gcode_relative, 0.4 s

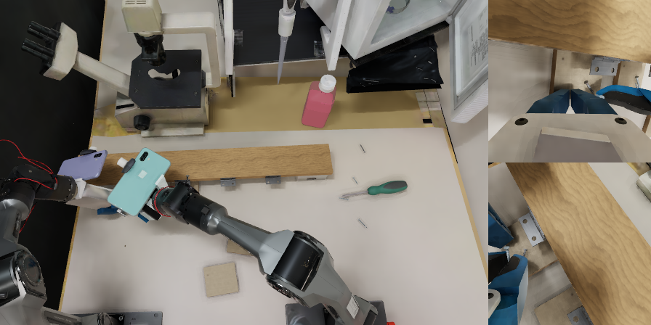R 305 200 36, 29 49 -82, 86 -52 0, 3. L 309 249 24, 14 -53 -84, 13 -83 54, 2. Camera 31 -43 973, 38 -2 -92, -4 -100 1

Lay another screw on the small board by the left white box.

T1 G91 G1 X0.8 Y1.4 Z-7.0 A0.0 B0.0 C0.0 S0.6
T2 G91 G1 X0.0 Y0.0 Z0.0 A0.0 B0.0 C0.0 S2.9
